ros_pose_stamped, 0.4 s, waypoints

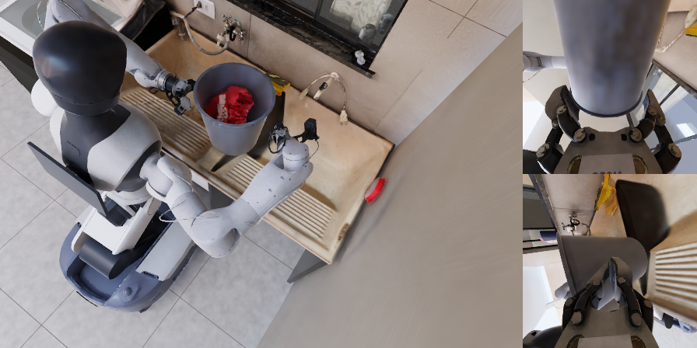R 378 -423 480, 64 58 -51, -25 -46 -85, 0. L 350 -91 426, 14 -99 0, 99 14 -8, 117. Camera -228 -641 1353, 42 16 -89, 55 -83 11
right_pose: {position: {x: 0.3779, y: -0.4234, z: 0.4803}, orientation: {x: -0.821, y: 0.282, z: -0.241, w: 0.434}}
right_gripper: {position: 0.0000}
left_pose: {position: {x: 0.3498, y: -0.0909, z: 0.4257}, orientation: {x: 0.443, y: 0.553, z: -0.486, w: 0.512}}
left_gripper: {position: 0.1172}

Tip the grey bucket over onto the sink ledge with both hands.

right_pose: {position: {x: 0.3969, y: -0.4078, z: 0.4398}, orientation: {x: -0.784, y: 0.286, z: -0.198, w: 0.515}}
left_pose: {position: {x: 0.3499, y: -0.1085, z: 0.4256}, orientation: {x: 0.454, y: 0.543, z: -0.487, w: 0.512}}
left_gripper: {position: 0.1161}
